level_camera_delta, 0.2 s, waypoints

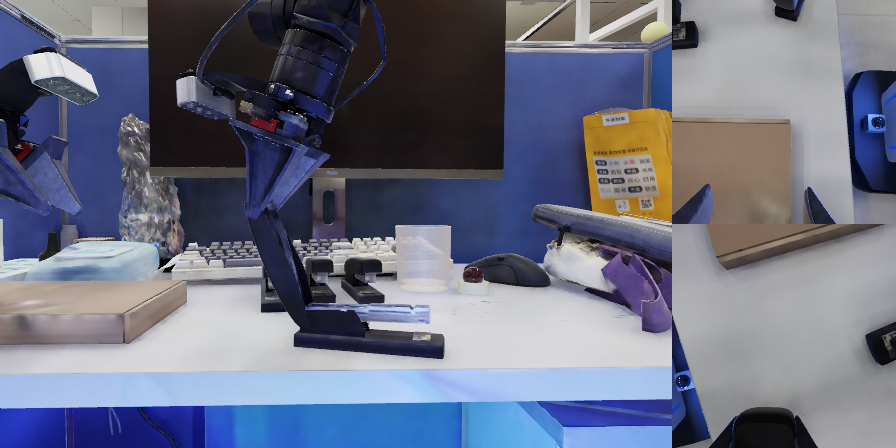R -64 -1 392, -35 93 8, 24 0 97, 27. L -247 -1 389, 70 71 1, 3 -2 -100, 46. Camera 117, 0 4 100, 100 0 0

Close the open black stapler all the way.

R525493493507500530473 L500500500500500500501
